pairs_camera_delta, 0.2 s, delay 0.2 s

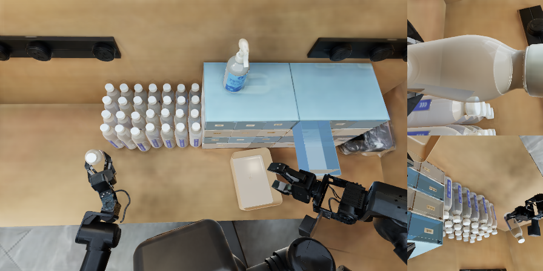R 206 121 692, -76 -23 61, -33 -67 -67, 87. L -418 88 889, -44 -80 40, 89 -33 32, 52. Camera 1029, 4 -34 -94

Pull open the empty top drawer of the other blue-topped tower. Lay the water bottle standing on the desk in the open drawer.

R: position x=-47 y=-8 z=-10 rotation rx=+1.4 ry=-5.1 rz=-10.2 grip=+1 | L: position x=+117 y=+8 z=-32 rotation rx=+5.4 ry=-4.3 rz=+19.3 grip=-13
